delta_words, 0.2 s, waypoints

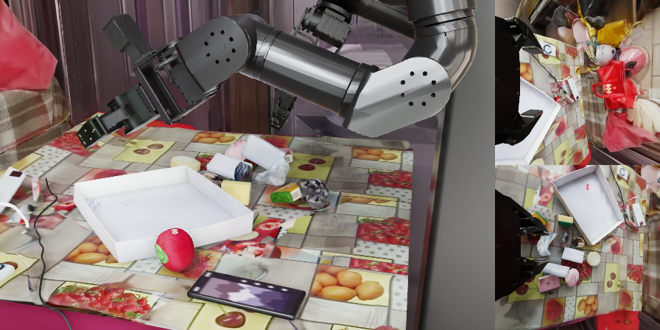R 66 365 1263, -41 91 5, 13 1 99, 52. L -242 313 983, -75 58 33, 41 1 91, 107. Camera 510, 0 35 94, 100 -1 0

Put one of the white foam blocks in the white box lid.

R left 2 down 26 away 51 tipnear 1 cw 8 tipright 4 open 1
